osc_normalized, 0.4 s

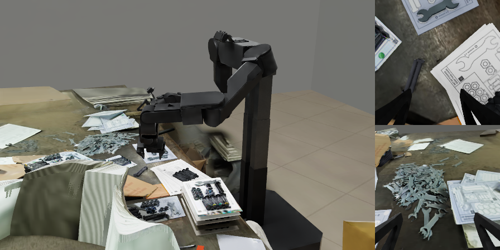R 419 -297 120, 94 1 -33, 0 -100 -3, 99. L 497 207 86, -14 -37 -92, -92 39 -2, 66. Camera 889 1755 808, -31 -89 -34, -94 34 0

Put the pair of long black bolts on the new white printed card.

[0.000, 0.000, 0.000, 0.000, 0.000, 0.000, -0.98, 0.154, -0.151, -0.031, 0.015, -0.020, -0.298, -0.12]
